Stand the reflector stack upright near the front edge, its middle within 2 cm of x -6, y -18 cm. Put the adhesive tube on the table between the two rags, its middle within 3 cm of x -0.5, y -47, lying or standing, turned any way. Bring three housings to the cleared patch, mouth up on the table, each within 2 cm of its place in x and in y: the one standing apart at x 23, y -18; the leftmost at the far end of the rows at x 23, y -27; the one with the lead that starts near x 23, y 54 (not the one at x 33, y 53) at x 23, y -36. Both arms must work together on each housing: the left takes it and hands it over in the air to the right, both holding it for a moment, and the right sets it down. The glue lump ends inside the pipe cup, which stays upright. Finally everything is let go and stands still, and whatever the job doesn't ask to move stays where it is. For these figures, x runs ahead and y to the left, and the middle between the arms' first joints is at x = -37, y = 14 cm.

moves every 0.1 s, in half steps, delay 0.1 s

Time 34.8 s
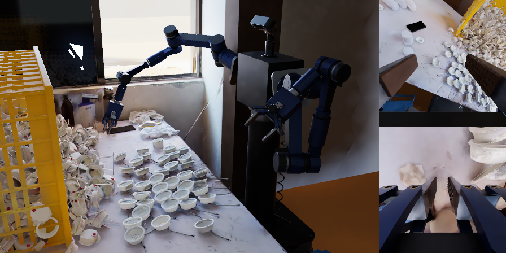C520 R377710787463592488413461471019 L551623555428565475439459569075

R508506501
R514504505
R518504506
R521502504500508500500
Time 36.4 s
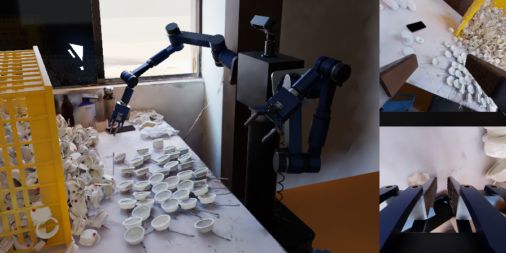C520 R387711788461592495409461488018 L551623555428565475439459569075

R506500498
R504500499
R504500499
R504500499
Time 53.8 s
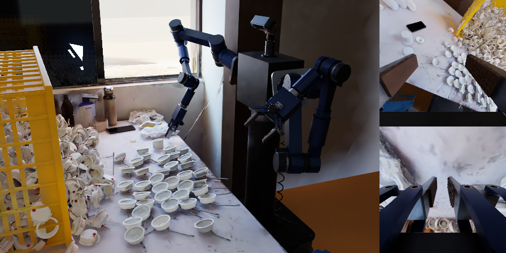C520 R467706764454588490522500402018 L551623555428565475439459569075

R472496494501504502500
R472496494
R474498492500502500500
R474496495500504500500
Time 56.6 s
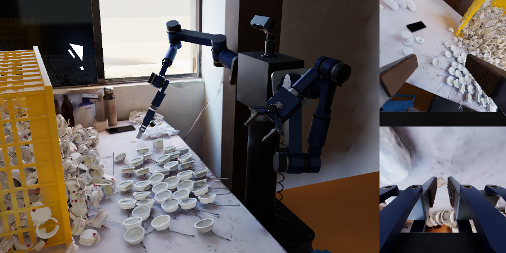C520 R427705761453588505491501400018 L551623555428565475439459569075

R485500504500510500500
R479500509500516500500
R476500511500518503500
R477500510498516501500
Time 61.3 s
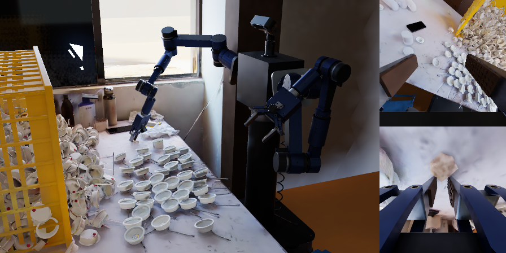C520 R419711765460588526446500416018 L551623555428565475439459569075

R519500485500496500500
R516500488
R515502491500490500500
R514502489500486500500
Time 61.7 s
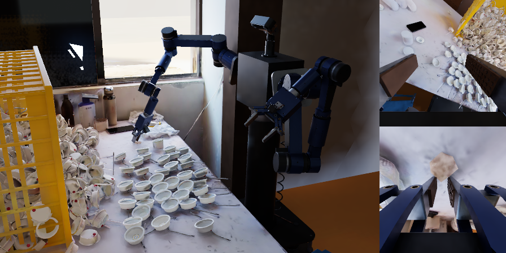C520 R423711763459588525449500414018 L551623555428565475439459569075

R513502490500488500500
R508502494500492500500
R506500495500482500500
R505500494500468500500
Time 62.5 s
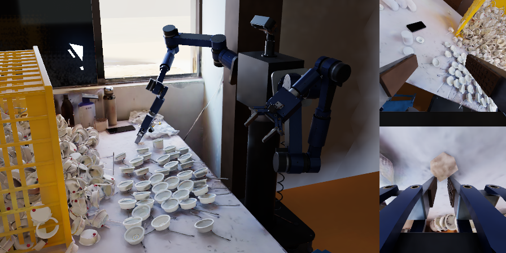C520 R426711758453588508483500401018 L551623555428565475439459569075

R503500500501482502500
R502500503501484502500
R505500494500474500500
R506500498499480498500
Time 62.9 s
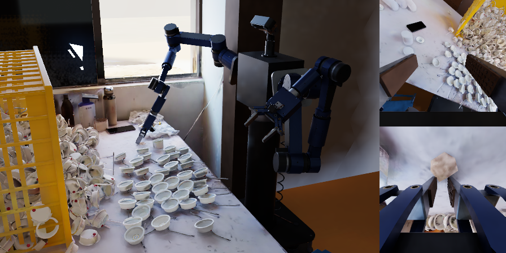C520 R427711757452587499502500400018 L551623555428565475439459569075

R502500503500490500500
R505500504502494499500
R506500501502494499500
R504500502500494500500
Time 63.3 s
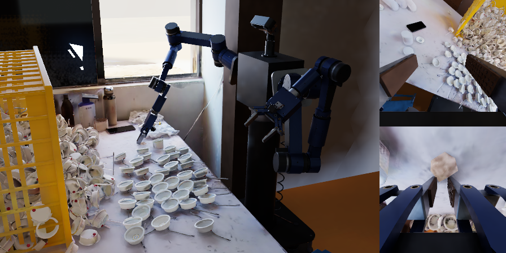C520 R428711757452588495511500401018 L551623555428565475439459569075

R506500501500494500500
R506500501500496500500
R504500499500494500500
R506500501
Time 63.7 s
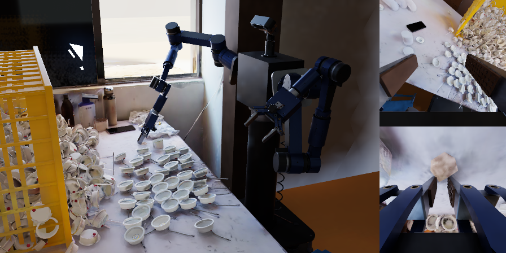C520 R429711757453588493515500401018 L551623555428565475439459569075

R504500502500496500500
R504500502500494500500
R506500501500494500500
R506500501500494500500
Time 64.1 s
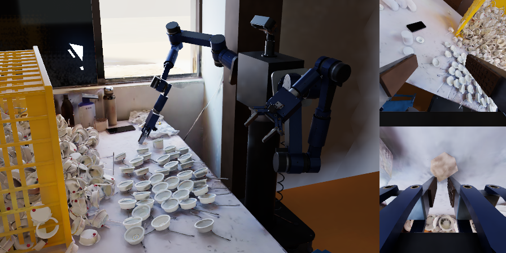C520 R431711756453588491519500402018 L551623555428565475439459569075

R504502502
R501500502500498500500
hold
hold
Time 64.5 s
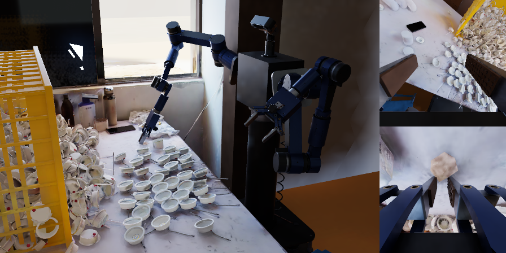C520 R431711756453588490522500402018 L551623555428565475439459569075

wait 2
R512502503
R525502506
R526500505
R528500506
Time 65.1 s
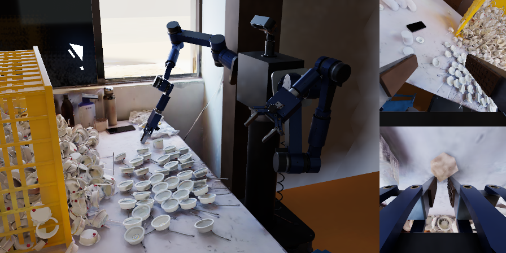C520 R434711757453588489522500403018 L551623555428565475439459569075

R519500505
R519502505
R524500504
R519500505
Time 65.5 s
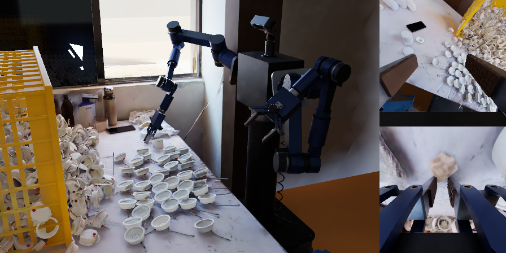C520 R439711758453588489522500403018 L551623555428565475439459569075

R519500505
R525500506
R518500504
R519500505
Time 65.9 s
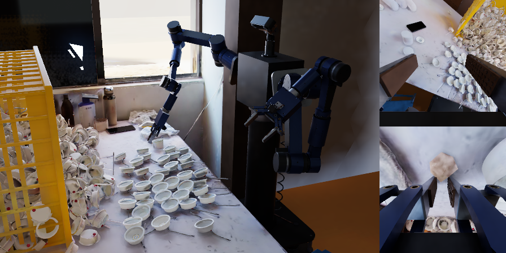C520 R443711759453588489522500403018 L551623555428565475439459569075

R525500506
R528502506
R526500505
R519500505
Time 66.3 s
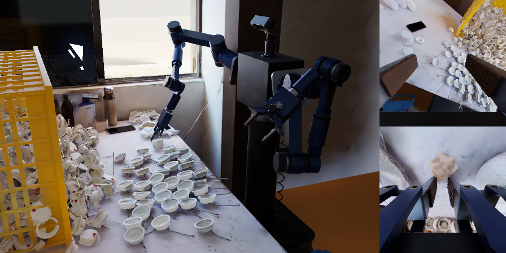C520 R448711761453588489522500403018 L551623555428565475439459569075

R521502504
R525500506
R519500505
R521502504
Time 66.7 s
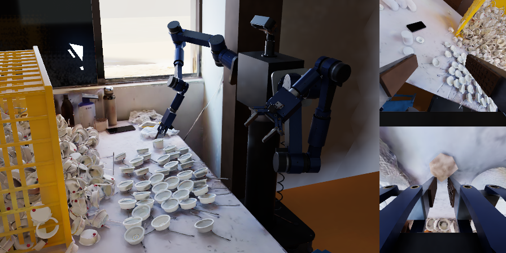C520 R453711762453588489522500403018 L551623555428565475439459569075

R525500506
R528500506
R528500506
R519500505
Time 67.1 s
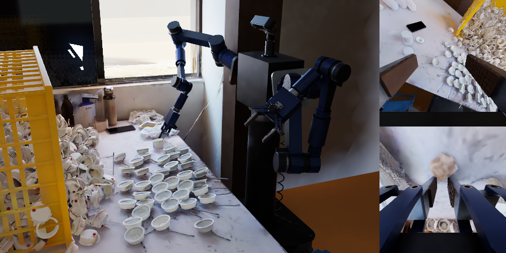C520 R458711763453588489522500403018 L551623555428565475439459569075

R519502505
R525502506
R520500502
R521500504
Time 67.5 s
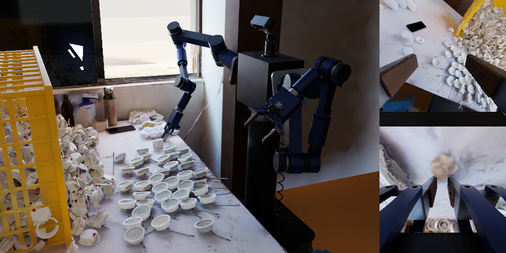C520 R462711764453587490522500402018 L551623555428565475439459569075

R522500506
R518502504
R515502503
R518500504
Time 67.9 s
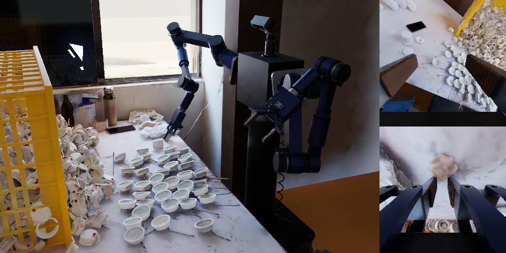C520 R466711765453587490522500402018 L551623555428565475439459569075

R518500504
R517500502
R515500503
R512500503
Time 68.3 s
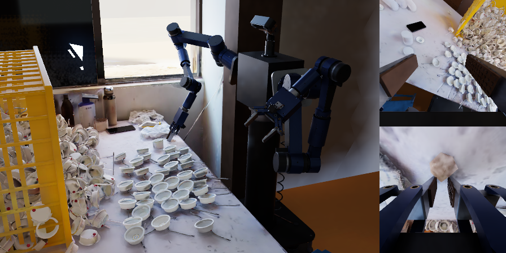C520 R469711766453588490522500402018 L551623555428565475439459569075

R511502501
R511502501
R510500503
R510500503
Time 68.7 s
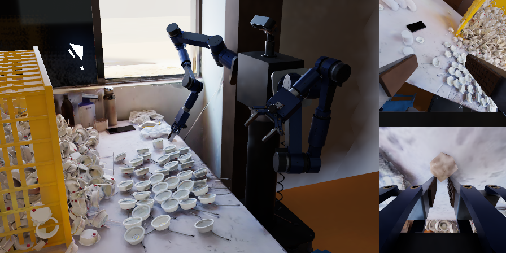C520 R471711766453587490522500402018 L551623555428565475439459569075

R507500502
R507500502
R508502501
R506502501
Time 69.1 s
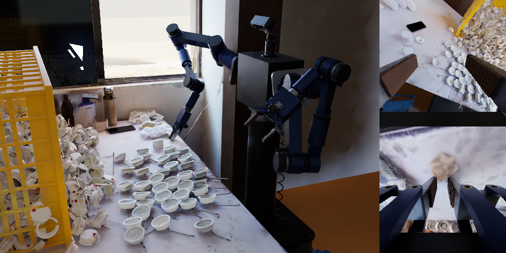C520 R473711766453588490522500403018 L551623555428565475439459569075

R506500501
R507500502
R506500501
R506500501
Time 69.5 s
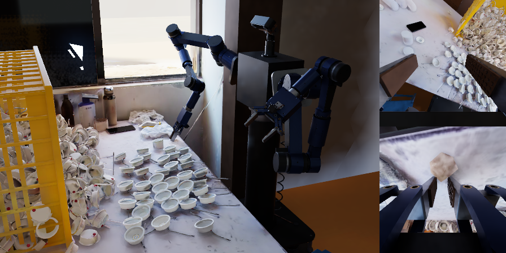C520 R474711767453587490522500403018 L551623555428565475439459569075

R506500501
R506500501
R506500501
R506500501
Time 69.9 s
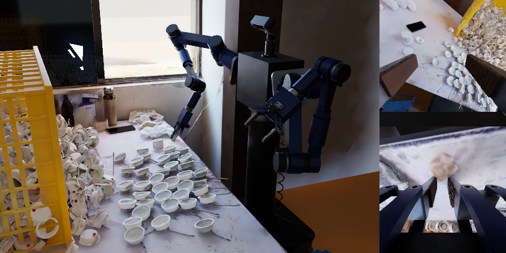C520 R475711767453588490522500402018 L551623555428565475439459569075

R506502501
R506500501
hold
hold
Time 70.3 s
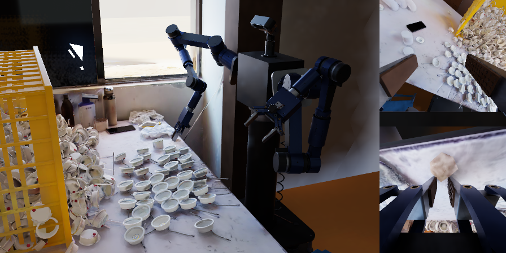C520 R476711767453588490522500403018 L551623555428565475439459569075

hold
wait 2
R506502501
R510500503
R510500503
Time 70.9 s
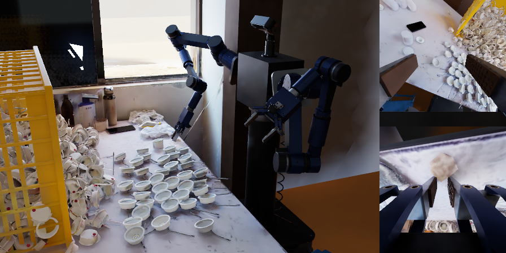C520 R477711767453588490522500403018 L551623555428565475439459569075

R508502501
R507500502
R510500503
R510500503
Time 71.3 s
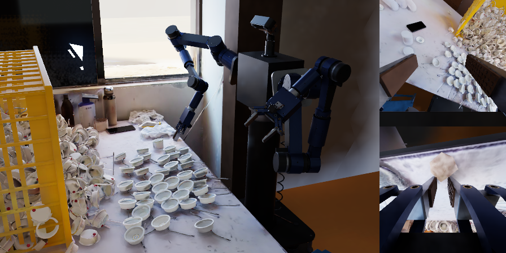C520 R478711768453588490522500402018 L551623555428565475439459569075

R506500501
R506500501
R506500501
R506500501
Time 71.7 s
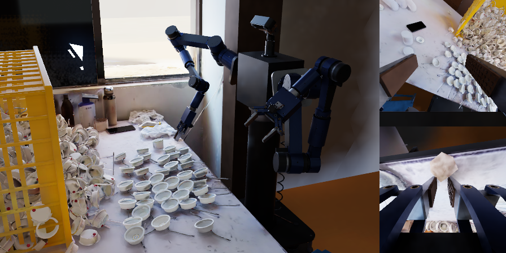C520 R480711768453588490522500402018 L551623555428565475439459569075

R506500501
R506500501
R504500502
R504500502
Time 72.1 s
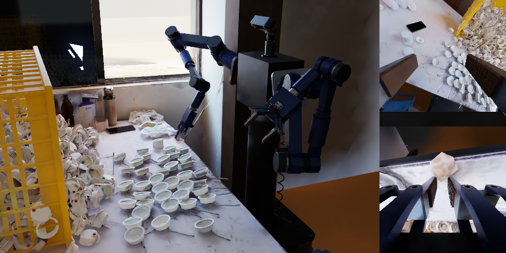C520 R481711768453588490522500402018 L551623555428565475439459569075

R504500502
R506502501
R504500499
R506500501
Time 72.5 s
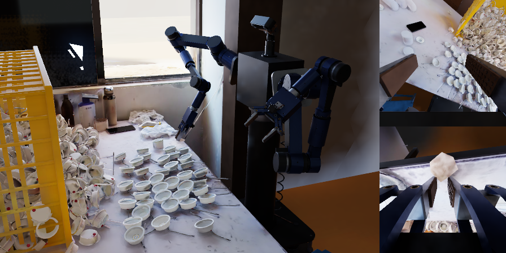C520 R482711768453588490522500403018 L551623555428565475439459569075

R506500501
hold
hold
hold
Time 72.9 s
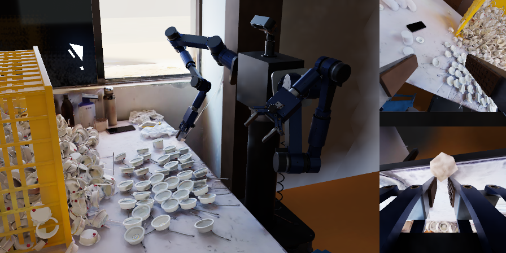C520 R483711768453588490522500402018 L551623555428565475439459569075

hold
hold
R503500500
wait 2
R496498498
R490496497
